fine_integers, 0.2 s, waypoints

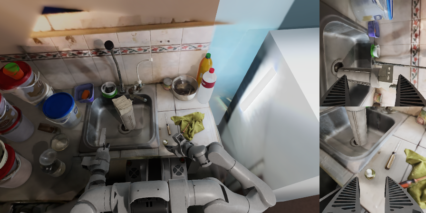R 339 -114 70, 50 38 -78, 60 -80 -1, 65. L 367 267 166, 94 1 -35, 35 -3 94, 118. Camera -94 -47 1230, 52 -1 -85, -6 -100 -2
33950,-11421,7028,-26333,-8723,-9265,6502,36680,26666,16593,14841,14581,10493,11841

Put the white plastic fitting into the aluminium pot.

34265,-11038,7007,-26333,-9010,-9247,6470,36680,26666,16593,14841,14581,10493,11840
